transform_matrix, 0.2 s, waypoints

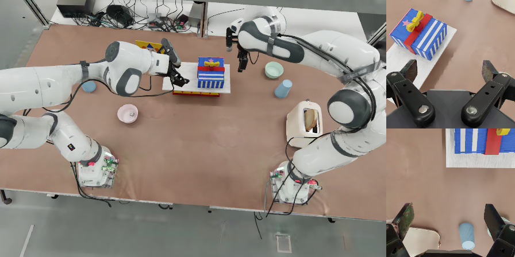R 450 -192 336, -4 0 -100, 100 3 -4, 85. L 309 72 407, 36 -60 -71, -86 -51 0, 85. Camera -292 -4 1190, 40 2 -92, 8 -100 2
right matrix: -0.034 0.999 -0.042 0.450 0.999 0.034 0.000 -0.192 0.001 -0.042 -0.999 0.336; gripper: 0.085
left matrix: 0.363 -0.859 0.361 0.309 -0.611 -0.512 -0.604 0.072 0.704 -0.001 -0.711 0.407; gripper: 0.085

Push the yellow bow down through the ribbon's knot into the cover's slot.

right matrix: -0.036 0.999 -0.024 0.451 0.999 0.036 0.012 -0.196 0.013 -0.023 -1.000 0.347
left matrix: 0.363 -0.859 0.361 0.309 -0.610 -0.512 -0.604 0.072 0.704 -0.001 -0.710 0.407
